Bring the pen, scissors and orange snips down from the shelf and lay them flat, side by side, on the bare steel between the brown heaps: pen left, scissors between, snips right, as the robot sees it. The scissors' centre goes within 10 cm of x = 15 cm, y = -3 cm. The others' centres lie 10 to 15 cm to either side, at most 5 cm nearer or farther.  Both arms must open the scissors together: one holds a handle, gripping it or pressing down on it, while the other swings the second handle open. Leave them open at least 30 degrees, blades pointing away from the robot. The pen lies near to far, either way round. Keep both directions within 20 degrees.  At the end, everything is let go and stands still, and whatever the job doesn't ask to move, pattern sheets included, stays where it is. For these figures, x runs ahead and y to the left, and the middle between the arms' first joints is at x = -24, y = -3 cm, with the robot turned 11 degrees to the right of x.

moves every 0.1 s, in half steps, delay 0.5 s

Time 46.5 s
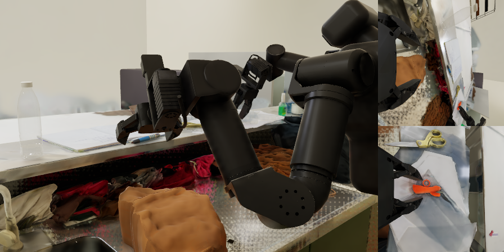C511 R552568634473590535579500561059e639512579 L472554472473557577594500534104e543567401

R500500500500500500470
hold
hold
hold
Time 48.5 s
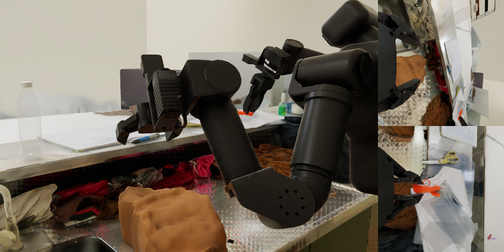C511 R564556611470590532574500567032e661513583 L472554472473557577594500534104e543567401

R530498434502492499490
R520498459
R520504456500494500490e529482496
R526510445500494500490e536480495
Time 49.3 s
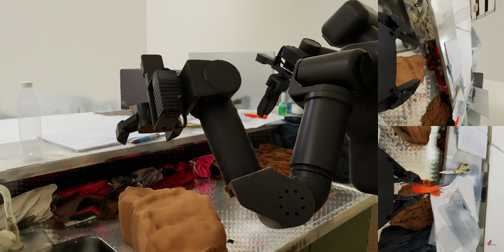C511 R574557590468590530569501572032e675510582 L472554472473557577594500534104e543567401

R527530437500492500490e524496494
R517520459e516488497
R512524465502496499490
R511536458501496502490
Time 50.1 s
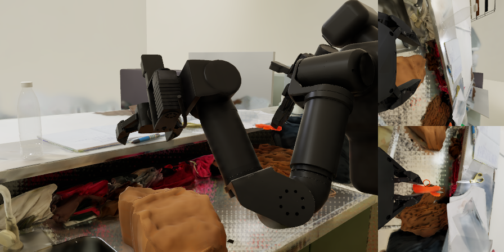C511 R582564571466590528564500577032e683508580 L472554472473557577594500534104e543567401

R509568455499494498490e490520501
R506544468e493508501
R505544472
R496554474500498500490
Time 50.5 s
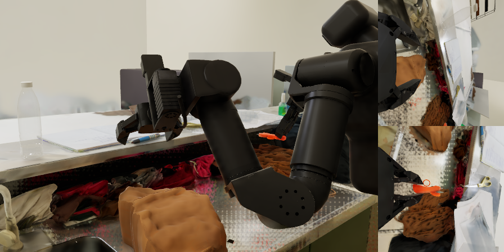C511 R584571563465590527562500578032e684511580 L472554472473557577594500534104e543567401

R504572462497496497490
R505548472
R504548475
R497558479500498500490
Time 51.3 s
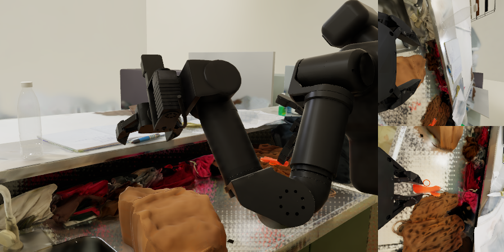C511 R584592553464590527559499580032e679521580 L472554472473557577594500534104e543567401

R507574486
R505550488
R502540493
R499538498
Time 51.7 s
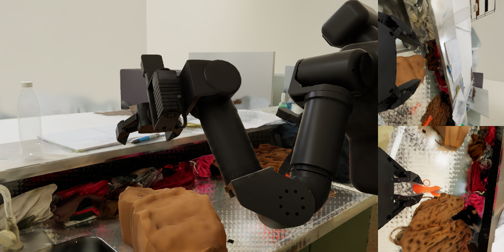C511 R584603549464589526558500581032e677527579 L472554472473557577594500534104e543567401

R503538497
R503530497
R500524497
R499520498
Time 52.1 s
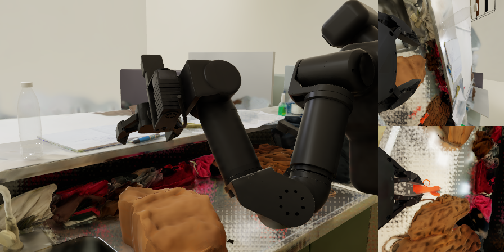C511 R584615548463589526558500581032e676532578 L472554472473557577594500534104e543567401

R499516498
R500514500
R499516498
R499516498
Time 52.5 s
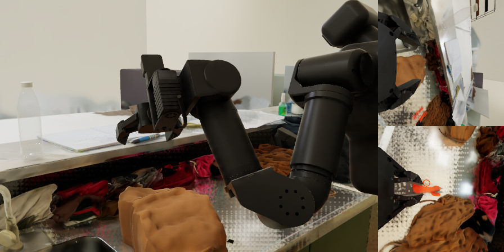C511 R584621548464590526558500581032e675535577 L472554472473557577594500534104e543567401

R500510497
hold
hold
hold
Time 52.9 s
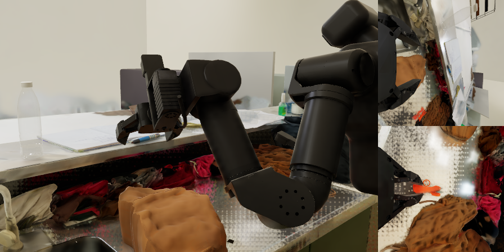C511 R584624548464590526558500581032e675536577 L472554472473557577594500534104e543567401

hold
R498504501
R500510500
R500512500
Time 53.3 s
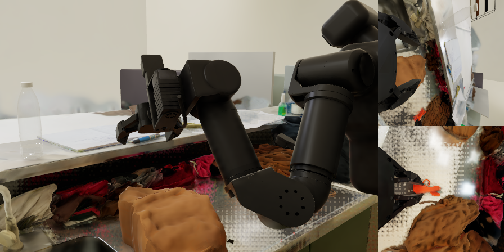C511 R584626547464590526558500581032e674537576 L472554472473557577594500534104e543567401

R502514499
R500512500
R502514499
R500500500
R500500500500500500490
hold
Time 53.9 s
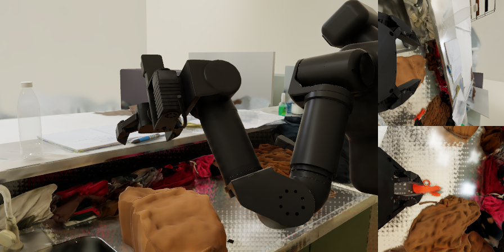C511 R584628548463589526558500581032e674538576 L472554472473557577594500534104e543567401

hold
R502502499500500500514
R502502499500500500514
R502502499500500500511
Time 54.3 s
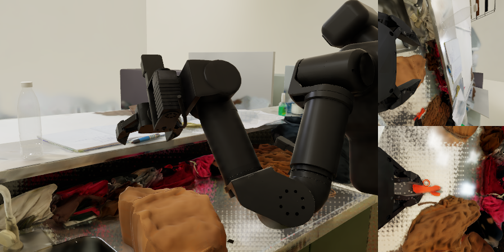C511 R583628548463589526558501581031e674538576 L472554472473557577594500534104e543567401

R498500501500500500505
R500500500
R500498500
hold
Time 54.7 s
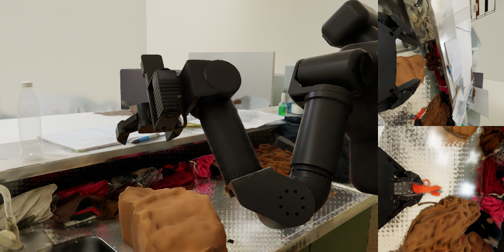C511 R583629547463589526558501581039e674538576 L472554472473557577594500534104e543567401

R500494500
R500492500
R500458503
R498424504
R485398513
R480390517
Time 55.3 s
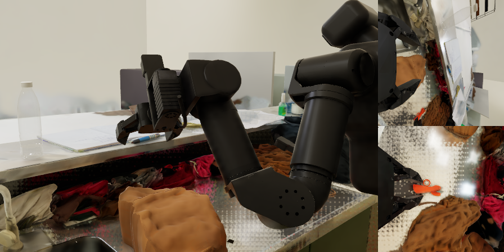C511 R583629547463589526558501581044e674538576 L472554472473557577594500534104e543567401

R468386531504500505500
R462390536505498506500e498458513
R458390543505498506500e494458511
R459394541504500505500
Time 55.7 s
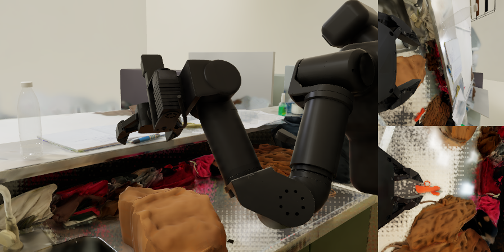C511 R584617547464590525558501581044e675533578 L472554472473557577594500534104e543567401

R456392547505500506500
R455394542505500506500
R450398549505500506500
R446402550504498505500
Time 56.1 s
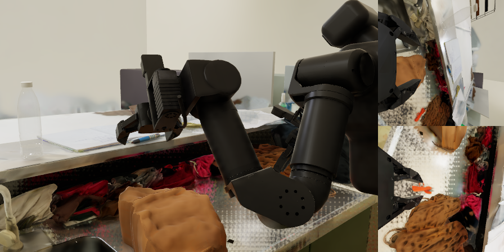C511 R579596551463590524557501582044e674524581 L472554472473557577594500534104e543567401

R438412560504500505500
R432420565505500506500
R438442560504500505500
R444458552
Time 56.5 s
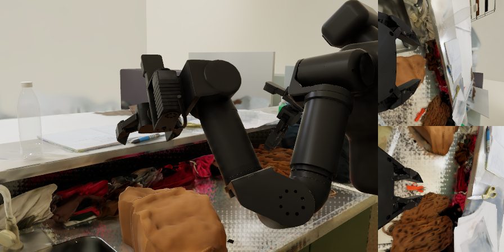C511 R571577559462589526557501582044e670515582 L472554472473557577594500534104e543567401

R449466548e463468498
R447474549503500503500e463470498
R448482553
R449488551
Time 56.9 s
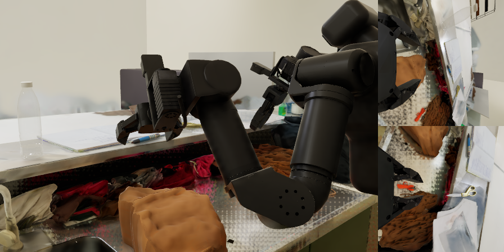C511 R559562571460587527556500583044e663507583 L472554472473557577594500534104e543567401

R447492552501500502500
R447498552
R449502551
R449500551501500502500
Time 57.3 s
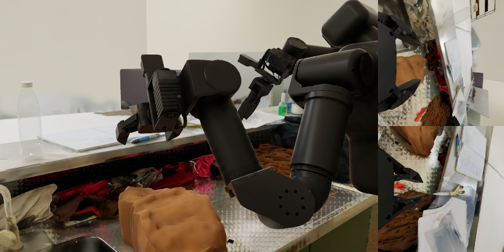C511 R548558581458587528556500583044e655502583 L472554472473557577594500534104e543567401

R449500551e447504485
R453502547e447504482
R467502526501500502500
R474502522
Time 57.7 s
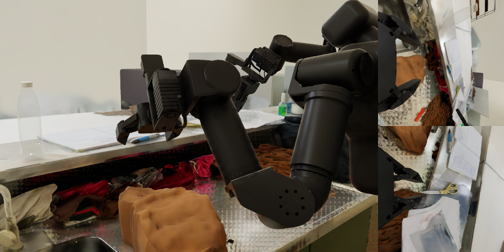C511 R537557591458586528556501583044e645501581 L472554472473557577594500534104e543567401

R476502524
R477500523
R480498520
R485498516
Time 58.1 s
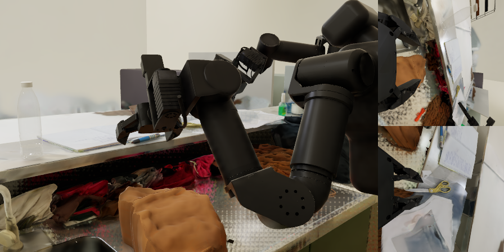C511 R528558599457586529555500583044e636500578 L472554472473557577594500534104e543567401

R488498513
R489498512
R491498511
R491500511
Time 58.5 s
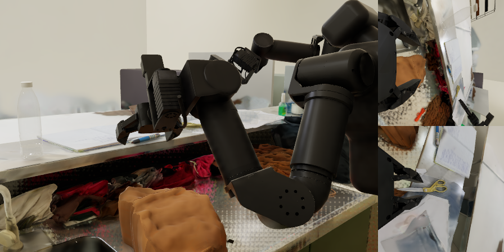C511 R523558604456585529555500583044e630500575 L472554472473557577594500534104e543567401

R491500511
R495498507
R498496504
hold
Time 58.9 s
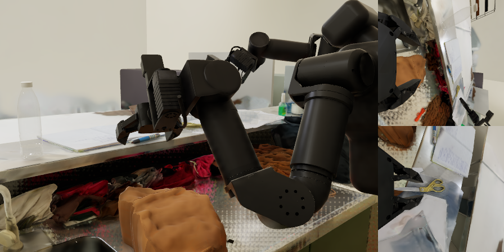C511 R521558606456585529555500583044e626499573 L472554472473557577594500534104e543567401

hold
hold
hold
hold
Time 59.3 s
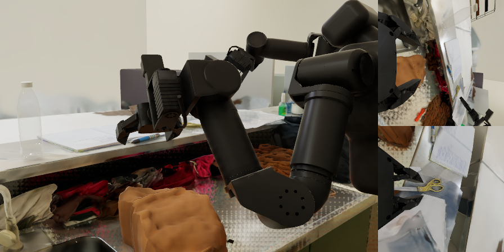C511 R519558607456585529555500583044e624498572 L472554472473557577594500534104e543567402

L500500506e497500503
L497504518502504499500e491502511
L495506539502510499500e483502523
L493508559502516499500e474502537
L493506580502520499500e466500546
L495506597502524499500e458498555
L497504609500528503500e455492564
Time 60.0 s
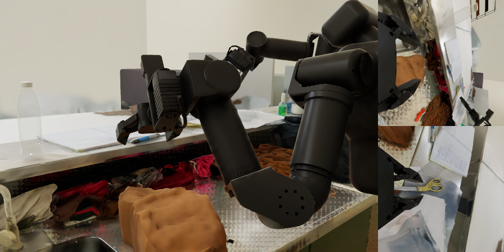C511 R519558607457585529555500583044e624498572 L472555473474557578595500532104e541567403

L501502619498532504500e452488569
L506500628494534505500e447478576
L511496631491534508500e447470579
L516494630489536512500e447462579
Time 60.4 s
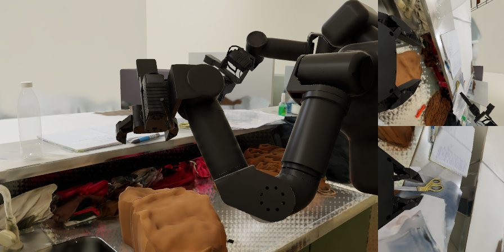C511 R519558607457585529555500583044e624498572 L471557489485557581598498519104e536567411

L518494623486536515500e450456576
L514494613482534519500e451448575
L511494600480532523500e454442569
L504494587479528524500e459438563
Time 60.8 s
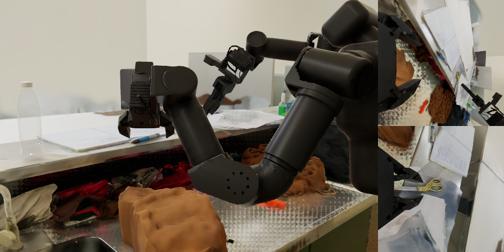C511 R519558607457585529555500583044e624498572 L472559510500560580600501499104e528565423

L495494571477524525500e464434559
L487492554476522527500e468432552
L478492538477518525500e472434544
L470490526477514525500e478438535
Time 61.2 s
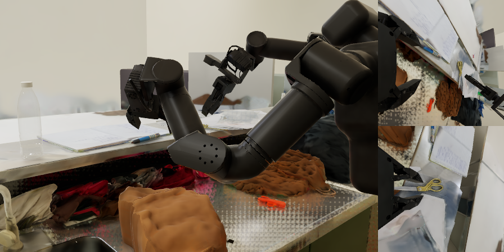C511 R519558607457585529555500583044e624498572 L476561534513570570596510473104e518556438

L465488515479510524500e481442530
L467486508483508520500e486450523
L467488502486506518500e490458516
L473490500488502513500e492468512
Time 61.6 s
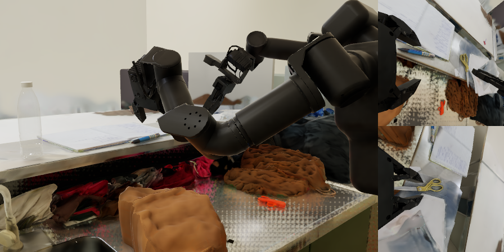C511 R519558607457585529555500583044e624498572 L475562548510584553585521452104e511542450

L483492499494500508500e497480508
L492494499e497492503
hold
hold
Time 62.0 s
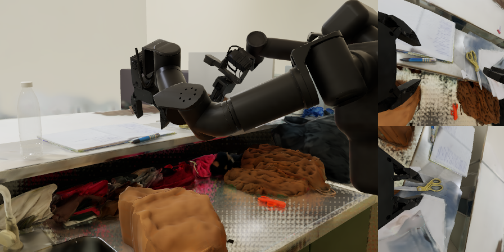C511 R519558607457585529555500583044e624498572 L469561550500591541578526443104e508533455

hold
hold
R494510502 L494508500495496494460
R490516506 L490516498491492489460
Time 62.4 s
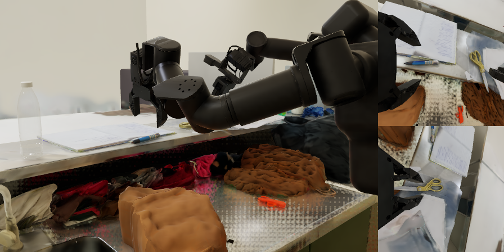C511 R519558607457585529555500583044e624498572 L467560550497592538577527442104e507530456

R488518508 L492514499491492489460
R490520506 L493512501492492488460e499468520
R491520505 L493512501494492490466e499466517
R491518505 L485506498492492494476
R491516505 L490506501493494492488
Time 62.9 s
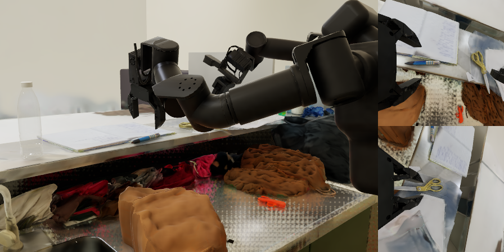C511 R518559608456585529555500584044e623498571 L465562549499594535580522444082e507528458

R494512502 L500504503498498494500
R498512501 L501506502
R500514500 L501510502
R500516500 L501512502e495490491
